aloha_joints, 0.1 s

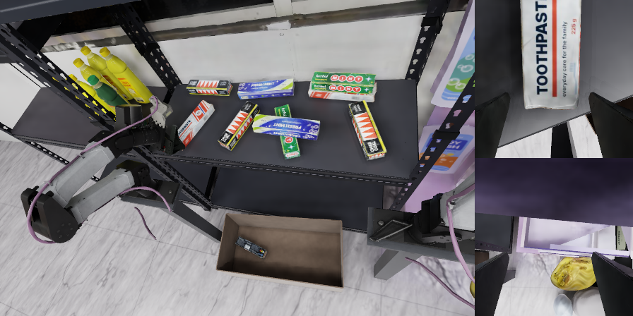R joints -92 93 89 -90 -57 -97, 112 -678 222, 84 0 -54, 2 -100 3, 87. L joints -6 33 16 -31 10 13, 183 357 38, 63 -25 -73, -39 -92 -2, 83. Camera -224 -226 732, 42 38 -82, 25 -92 -30
[-0.108, 0.574, 0.277, -0.546, 0.180, 0.220, 0.95, -1.613, 1.628, 1.547, -1.570, -0.999, -1.693, 1.00]

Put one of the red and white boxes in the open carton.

[-0.124, 0.610, 0.240, -0.485, 0.181, 0.197, 0.96, -1.613, 1.628, 1.547, -1.570, -0.999, -1.693, 1.00]
